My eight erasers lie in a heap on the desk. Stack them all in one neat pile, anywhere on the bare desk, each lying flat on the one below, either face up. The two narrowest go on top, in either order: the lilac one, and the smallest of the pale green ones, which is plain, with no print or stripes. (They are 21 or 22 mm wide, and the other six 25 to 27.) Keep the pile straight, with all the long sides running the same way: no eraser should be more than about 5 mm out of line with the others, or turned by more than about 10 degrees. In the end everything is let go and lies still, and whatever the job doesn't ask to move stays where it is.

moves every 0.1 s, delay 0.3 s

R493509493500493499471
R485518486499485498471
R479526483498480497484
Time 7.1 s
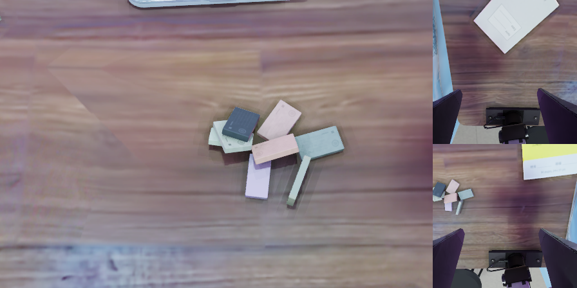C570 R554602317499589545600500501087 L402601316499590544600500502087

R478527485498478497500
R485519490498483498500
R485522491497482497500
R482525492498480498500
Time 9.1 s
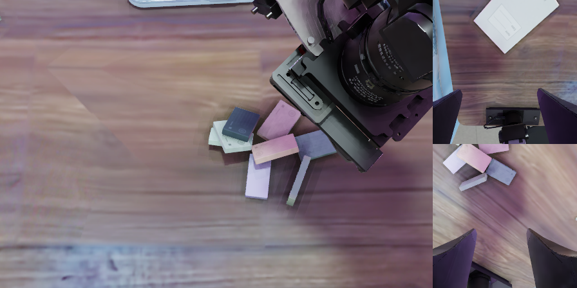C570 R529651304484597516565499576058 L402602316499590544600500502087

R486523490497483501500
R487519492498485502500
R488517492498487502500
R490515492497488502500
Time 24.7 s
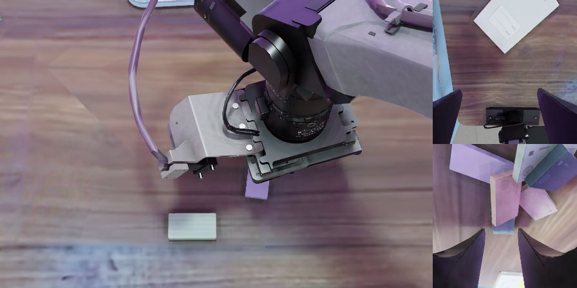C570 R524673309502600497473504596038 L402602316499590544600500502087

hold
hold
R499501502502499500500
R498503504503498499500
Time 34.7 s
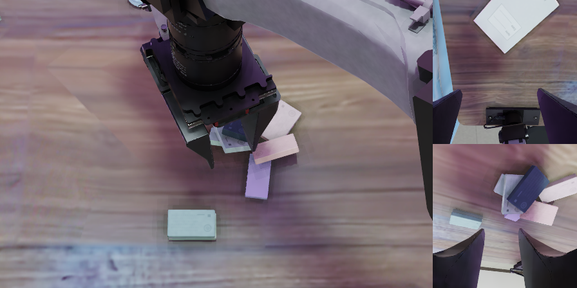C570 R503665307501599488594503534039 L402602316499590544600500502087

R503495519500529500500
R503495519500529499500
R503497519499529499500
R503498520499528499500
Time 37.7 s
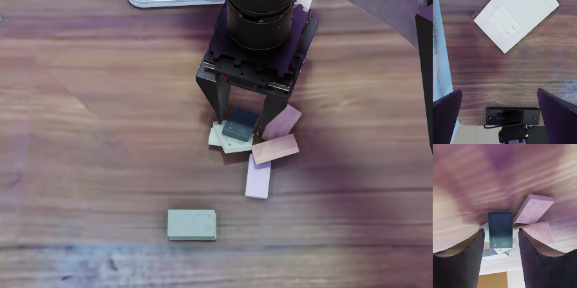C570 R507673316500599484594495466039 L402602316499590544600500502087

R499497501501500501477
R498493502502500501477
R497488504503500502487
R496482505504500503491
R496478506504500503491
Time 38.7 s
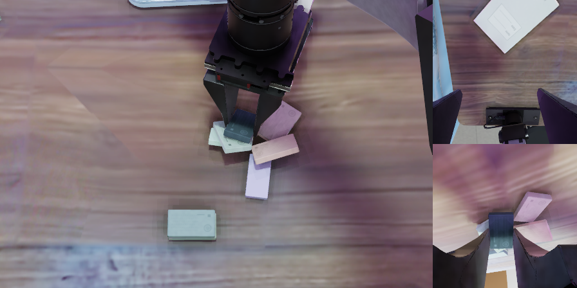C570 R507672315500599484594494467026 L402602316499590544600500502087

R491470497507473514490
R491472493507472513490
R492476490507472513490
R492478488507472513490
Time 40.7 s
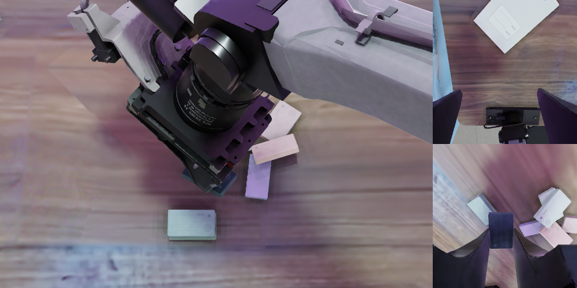C570 R495663298468594494551523583026 L402602316499590544600500502087

R492493488513474509490
R493494489514475509490
R493495489514475509490
R493496490514475509490
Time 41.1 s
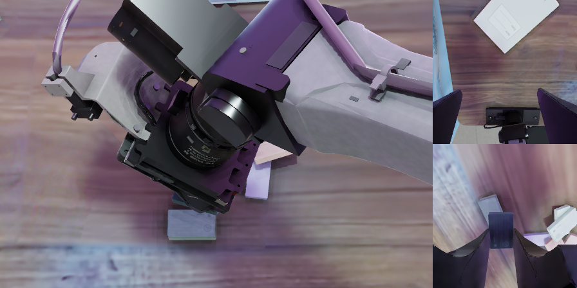C570 R493664293462592496527516595026 L402602316499590544600500502087

R495494494510482507490
R497495496506489504490
R498496499503494502490
R498497499501496502490
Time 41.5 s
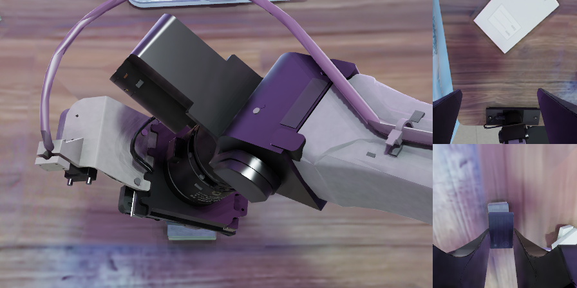C570 R491666290457590498504505600026 L402602316499590544600500502087

R498500499
R499503499500498501490
R499504498
R499504499
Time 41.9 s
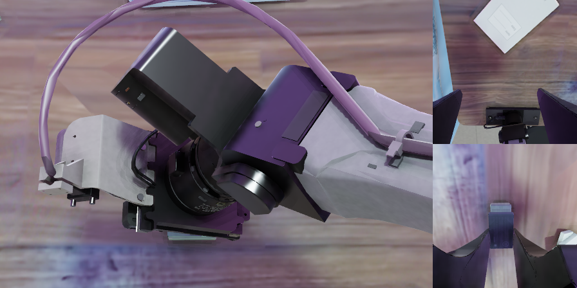C570 R491667289456590498500503600026 L402602316499590544600500502087

R499503499
R499501498
hold
hold
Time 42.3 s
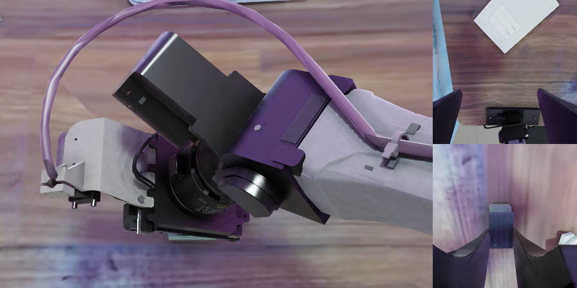C570 R491668289457590498500503600026 L402602316499590544600500502087

hold
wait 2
R499503498499500500490
R500505498
R501505498
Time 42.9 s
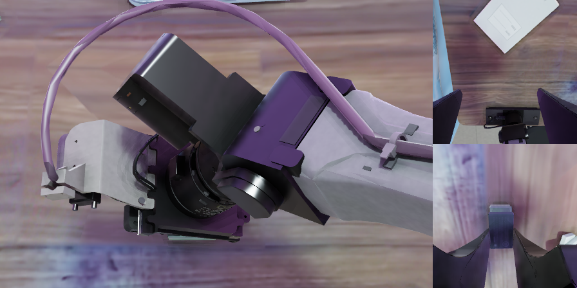C570 R491669289456590497499503600026 L402602316499590544600500502087

R501506499
R500506500
R500505500
R501503499
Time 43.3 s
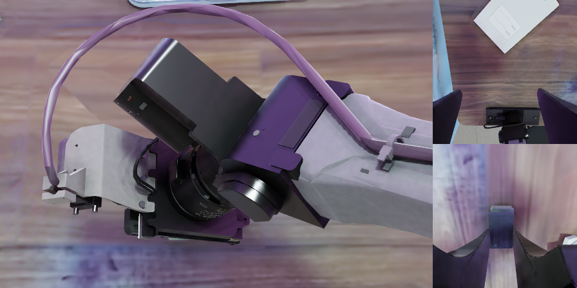C570 R491670289456590497499503600026 L402602316499590544600500502087

hold
hold
hold
R499498500500500500516
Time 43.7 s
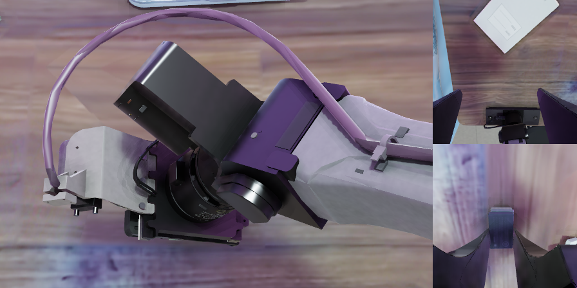C570 R491671289456590497499503600026 L402602316499590544600500502087

R498495501500500501516
R496489503501500502512
R494483504502500504500
R493478505503500504500
R492473506503500505500
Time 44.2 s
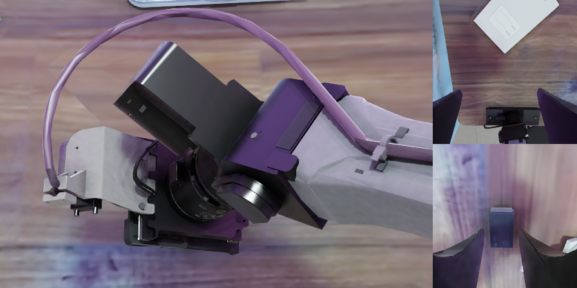C570 R491671289456590497499503600040 L402602316499590544600500502087

R494474510499507502500
R495476515495513501500
R497477519491519499500
R500481521489523497500
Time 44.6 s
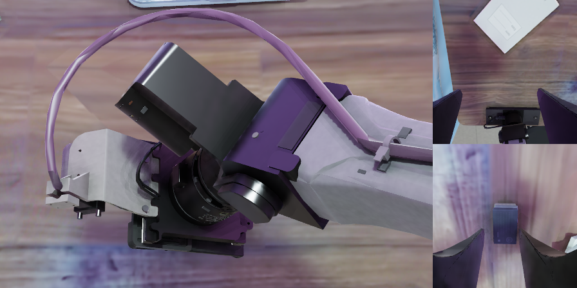C570 R493670288459591495499505600040 L402602316499590544600500502087

R501484523488525497500
R500484523488526497500
R501484525489526497500
R501486525489526496500
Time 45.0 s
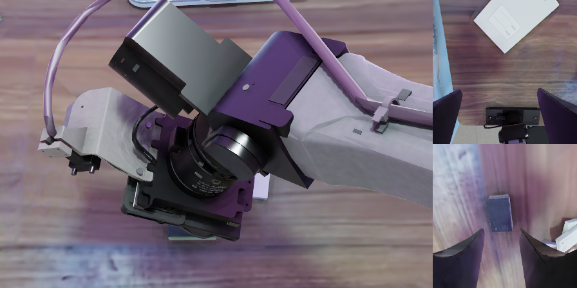C570 R494666291463593492518516597040 L402602316499590544600500502087

R502488526490527496500
R503490527491527495500
R504491526491527494500
R504492527492527494500
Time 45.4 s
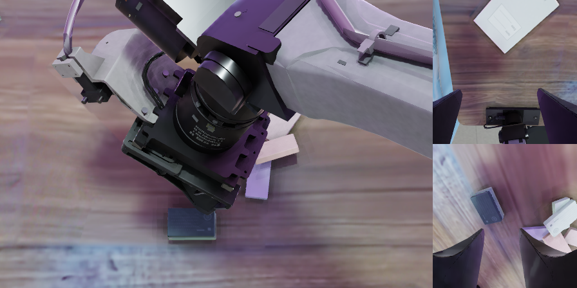C570 R496664297468594488543526586040 L402602316499590544600500502087

R505494527493527494500
R506495528493527493500
R507496528493528492500
R507498528494528491500
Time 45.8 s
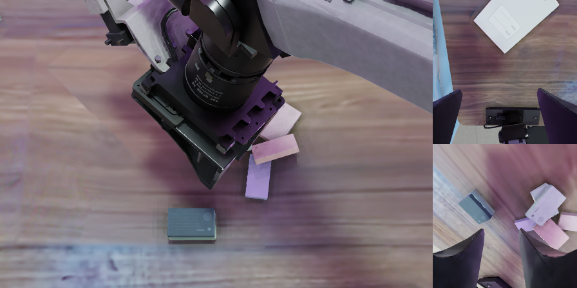C570 R499664302473595484565531569040 L402602316499590544600500502087

R508500528495528491500
R508501528495527490500
R510503528496527489500
R509504527497525490500
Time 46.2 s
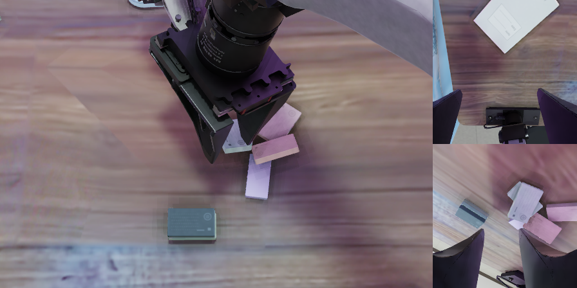C570 R501665308477595480583530547040 L402602316499590544600500502087

R508502523499521492500
R505501515501513494500
R502501510502507496500
R500501506502504497500
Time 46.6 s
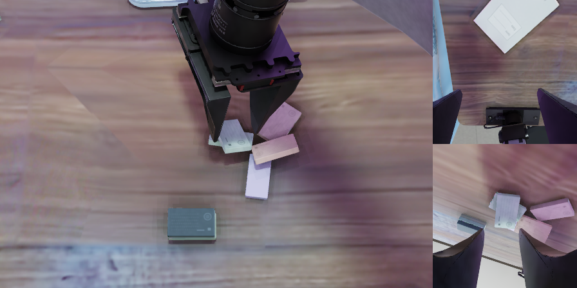C570 R503668313481596478594525524040 L402602316499590544600500502087

R500503504502502497500
R500505503502501497500
R500505502502500497500
R502506501501500496500
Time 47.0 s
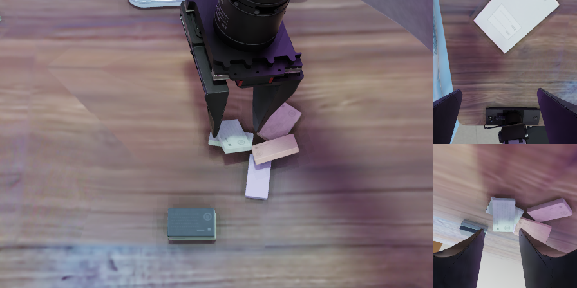C570 R503668313481596478595523519040 L402602316499590544600500502087

R504507502501500496500
R505506503501501496500
R505504503501501497500
R505504503501501497500
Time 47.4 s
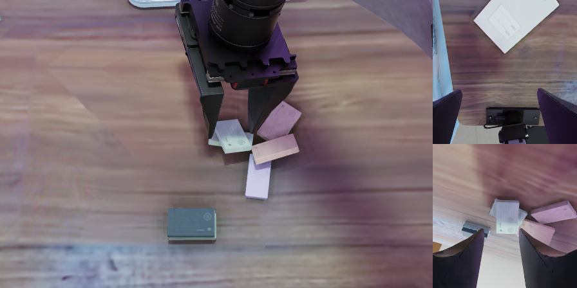C570 R502669313481596478595524520040 L402602316499590544600500502087

R505504503501501497500
R505504503501501496500
R505503502501501497500
R503502502
R502500501
hold
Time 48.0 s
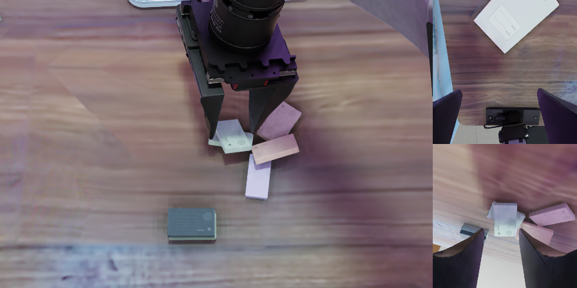C570 R503670313483596478596522520040 L402602316499590544600500502087

hold
hold
R500502500
R500505499500501500500
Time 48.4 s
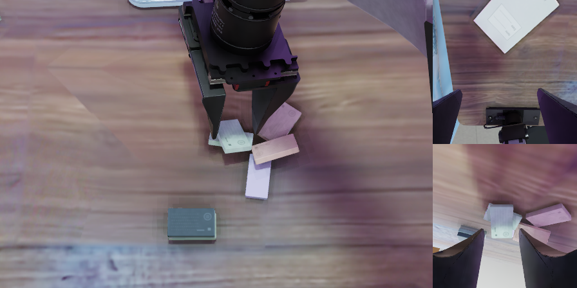C570 R503670313484596479596520519040 L402602316499590544600500502087

R500506499
R500505499
R499505499
R500505499
R500505498
R500503499
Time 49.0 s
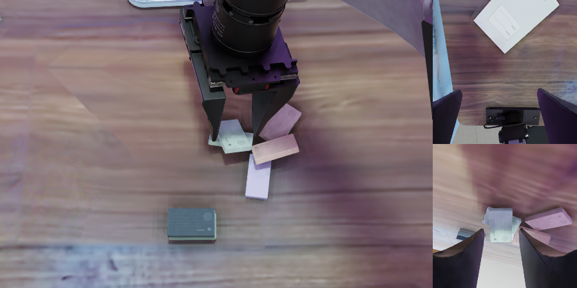C570 R503672313483596480596520519040 L402602316499590544600500502087

R499502499
R499502499
R499502499
hold
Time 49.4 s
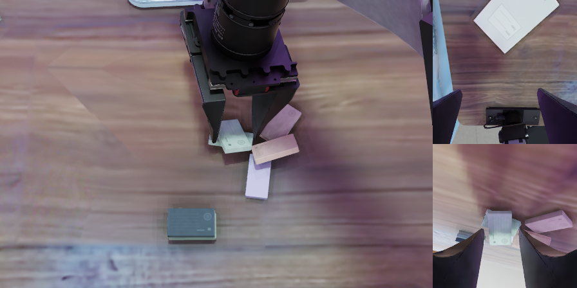C570 R503673313484596479596520518040 L402602316499590544600500502087

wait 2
R500497501501500501476
R500494503502500501476
R500488507503501502486
R501482510505502503491
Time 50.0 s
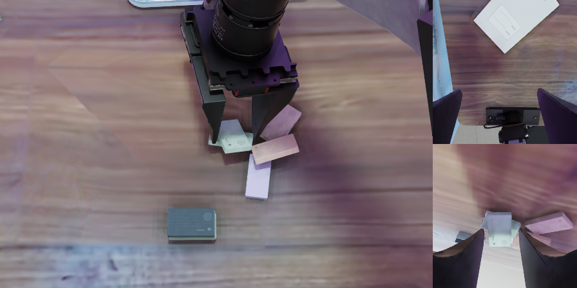C570 R503673313484596479596520518030 L402602316499590544600500502087

R501477512505502503491
R501473512505502503491
R496472505507494506490
R490473498510486509490
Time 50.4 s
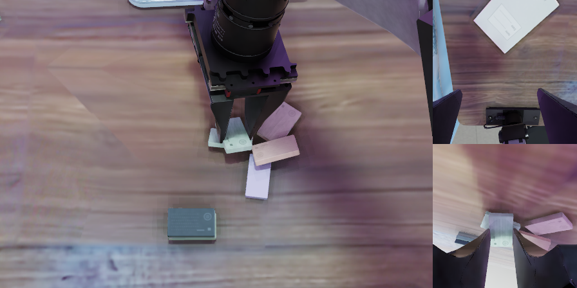C570 R503673313484596479596520518025 L402602316499590544600500502087

R489472493512479512490
R489474487512474512490
R491477485511473511490
R491479486511472511490
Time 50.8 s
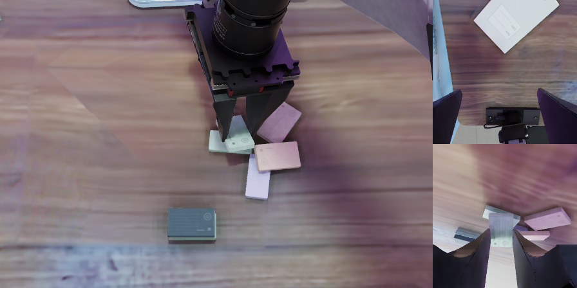C570 R503670312482597482594522527025 L402602316499590544600500502087

R491480486511473511490
R490479486511473511490
R490480486512473511490
R490480486512473511490
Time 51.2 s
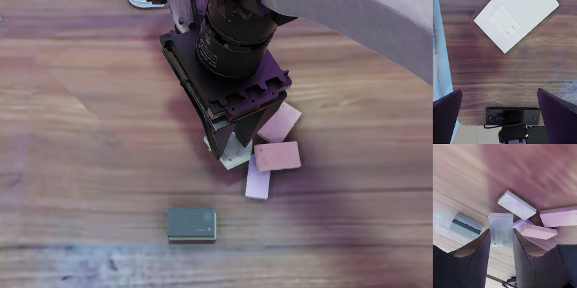C570 R500668307479597486581525552025 L402602316499590544600500502087

R491481486512473510490
R492482487512473510490
R492483487513474510490
R492483486513474509490
